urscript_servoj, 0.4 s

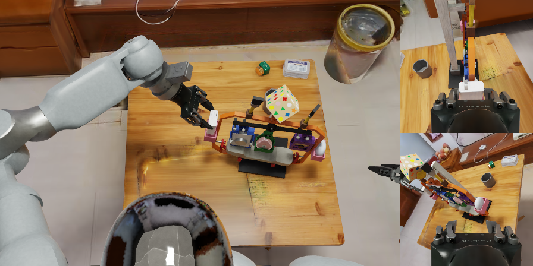R joints -38 -24 -36 93 95 -19 -60, 329 -470 319, 47 64 -61, 31 -77 -56, 59. L joints -6 -59 50 -82 -29 33 63, 492 -65 257, -8 -58 -81, -99 17 -3, 49. Camera -64 -32 1318, 44 0 -90, 0 -100 0
servoj([-0.6664, -0.4207, -0.6313, 1.6258, 1.6629, -0.3339, -1.0394]) # right
rq_move(106) # right
servoj([-0.1102, -1.0222, 0.8650, -1.4240, -0.5054, 0.5727, 1.0943]) # left
rq_move(133) # left

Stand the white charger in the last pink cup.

rq_move(104) # right
servoj([-0.0893, -1.0269, 0.8739, -1.4124, -0.4973, 0.5547, 1.0807]) # left
rq_move(238) # left
